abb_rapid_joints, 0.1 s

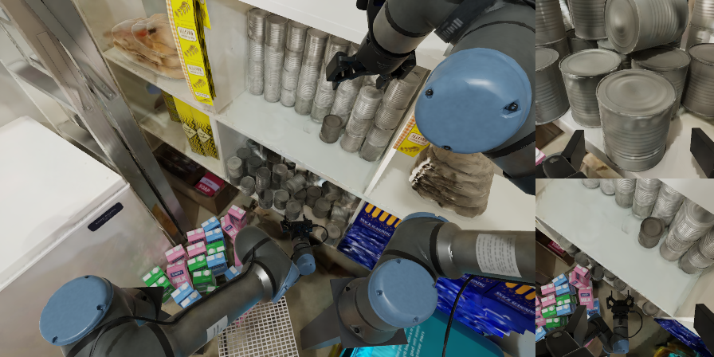R joints -43 -53 -111 -86 69 43, 371 -239 423, 47 -2 -88, 0 -100 3, 88. L joints -142 -209 -40 36 138 -27, 491 -219 -411, 93 1 -37, 1 -100 0, 88. Camera -104 -16 767, 57 -6 -82, -5 -100 4
T_ROB_R: MoveAbsJ [-42.6,-53.2,-111.1,-86.4,68.6,42.8], vmax, fine, tool0;
T_ROB_R: g_MoveTo 87.6;
T_ROB_L: MoveAbsJ [-141.8,-209.0,-40.5,35.8,137.8,-26.9], vmax, fine, tool0;
T_ROB_L: g_MoveTo 87.6;

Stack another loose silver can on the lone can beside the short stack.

T_ROB_L: MoveAbsJ [-141.0,-210.1,-38.0,34.9,137.1,-26.2], vmax, fine, tool0;
